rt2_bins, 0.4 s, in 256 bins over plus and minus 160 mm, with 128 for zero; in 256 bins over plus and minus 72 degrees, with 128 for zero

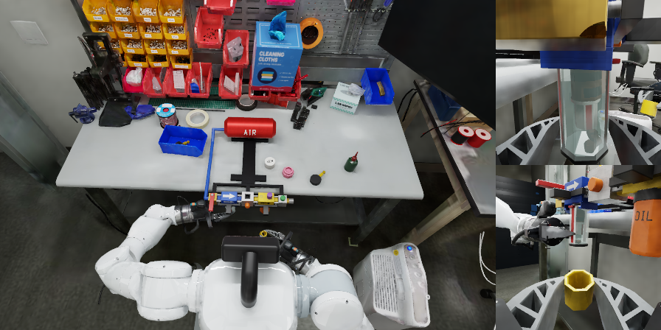R 298 -52 -76, 56 83 1, 83 -56 1, 23. L 395 89 -55, 22 -98 0, -98 -22 1, 39. Camera -143 2 1061, 56 2 -83, 5 -100 1

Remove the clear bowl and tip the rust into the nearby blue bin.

0 128 128 128 128 128 128 254 128 128 127 128 128 128 255
